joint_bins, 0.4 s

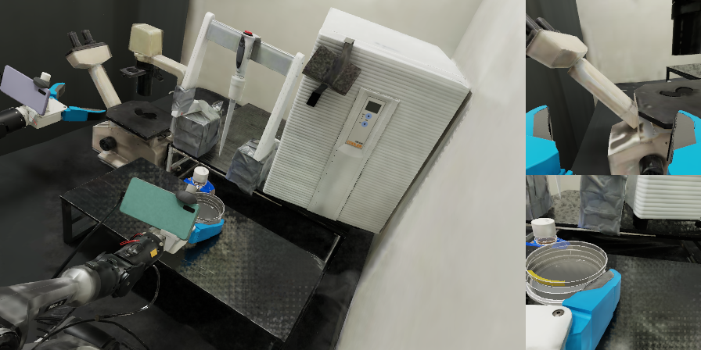R joints 4 48 -9 1 -26 135, 372 -268 171, 97 1 -24, 1 -100 -1, 95. L joints -1 89 -37 -4 -51 147, 542 265 206, 100 0 1, 0 -99 -10, 147. Camera -252 -537 780, 81 19 -55, 39 -88 27

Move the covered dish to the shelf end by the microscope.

130 112 112 124 163 130 154 128 128 128 128 128 128 255
